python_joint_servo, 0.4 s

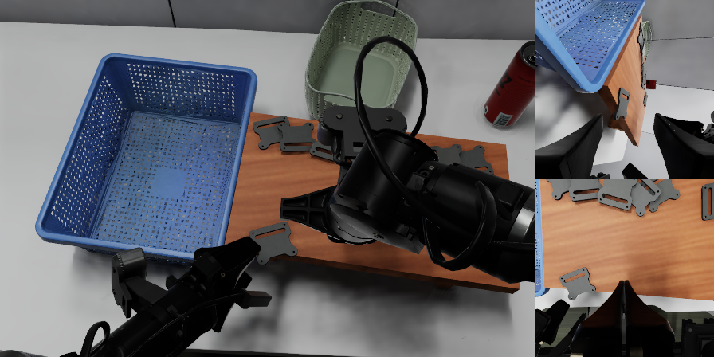R joints 55 92 -70 -17 64 63, 230 -64 183, 31 0 -95, -1 -100 0, 0. L joints -72 89 -9 -40 -59 -80, 187 48 145, 72 -61 -33, 25 -21 94, 58. Camera -2 11 691, 48 2 -88, 5 -100 0
right.servo_j([0.955, 1.606, -1.229, -0.301, 1.111, 1.101])
right.gripper.move(0.000)
left.servo_j([-1.249, 1.548, -0.154, -0.699, -1.033, -1.392])
left.gripper.move(0.058)

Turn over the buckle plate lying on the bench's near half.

left.servo_j([-1.218, 1.643, -0.245, -0.710, -1.037, -1.386])
left.gripper.move(0.018)
